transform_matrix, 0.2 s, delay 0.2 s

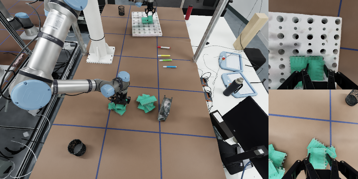R 284 -626 55, -13 -12 -98, -99 -2 13, 65. L 510 712 79, 7 -8 -99, 99 9 7, 60. Camera 419 -1140 1004, -3 57 -82, 100 7 1
right matrix: 0.040 -0.991 -0.128 0.284 -0.993 -0.025 -0.120 -0.626 0.115 0.132 -0.985 0.055; gripper: 0.065
left matrix: -0.087 0.993 0.074 0.510 0.992 0.093 -0.084 0.712 -0.090 0.066 -0.994 0.079; gripper: 0.060

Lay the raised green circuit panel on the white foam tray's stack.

right matrix: 0.044 -0.991 -0.125 0.285 -0.993 -0.029 -0.118 -0.626 0.113 0.129 -0.985 0.049
left matrix: -0.093 0.993 0.074 0.510 0.992 0.099 -0.077 0.714 -0.084 0.067 -0.994 0.071; gripper: 0.026
